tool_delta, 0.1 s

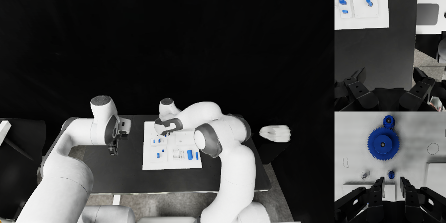R 13 1042 686, 0 100 -1, 100 0 5, 29. L -234 786 438, -1 100 -2, 1 -2 -100, 85. Camera 1093, 2 76 65, 100 -2 0

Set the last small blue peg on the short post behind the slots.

R505499516500501500499
